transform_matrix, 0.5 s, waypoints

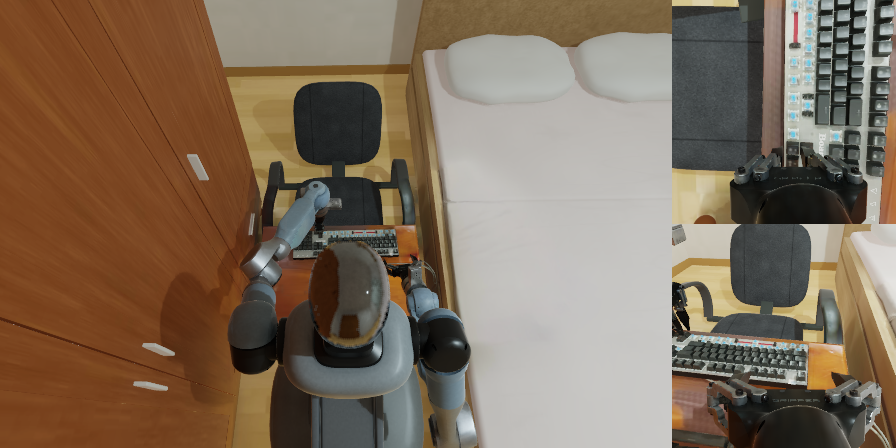R 410 -205 140, 79 13 -60, 15 -99 -2, 104. L 574 95 41, 2 0 -100, -100 -3 -2, 24. Camera -166 15 1526, 46 1 -89, -1 -100 -1
right matrix: 0.597 0.151 0.788 0.410 0.073 -0.988 0.135 -0.205 0.799 -0.023 -0.601 0.140; gripper: 0.104
left matrix: 0.027 -0.999 0.016 0.574 -1.000 -0.027 0.004 0.095 -0.004 -0.016 -1.000 0.041; gripper: 0.024

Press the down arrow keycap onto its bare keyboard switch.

left matrix: 0.028 -0.999 0.017 0.572 -1.000 -0.028 0.001 0.095 0.000 -0.017 -1.000 0.042; gripper: 0.018
